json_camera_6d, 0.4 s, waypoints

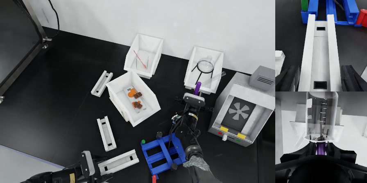R 260 8 817, 38 -72 58, -92 -28 26, 18. L -116 286 688, 79 2 62, 37 78 -50, 47. Camera 790, 1 -54 -84
{"right": {"position": [0.260, 0.008, 0.817], "rotation": [0.026, 0.641, 0.767, -0.924, -0.277, 0.263], "gripper": 0.018}, "left": {"position": [-0.116, 0.286, 0.688], "rotation": [0.490, -0.624, -0.609, 0.374, 0.781, -0.499], "gripper": 0.047}}

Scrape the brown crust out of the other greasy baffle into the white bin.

{"right": {"position": [0.261, 0.011, 0.820], "rotation": [0.033, 0.640, 0.767, -0.920, -0.280, 0.273], "gripper": 0.000}, "left": {"position": [-0.116, 0.286, 0.688], "rotation": [0.490, -0.624, -0.609, 0.374, 0.781, -0.499], "gripper": 0.004}}
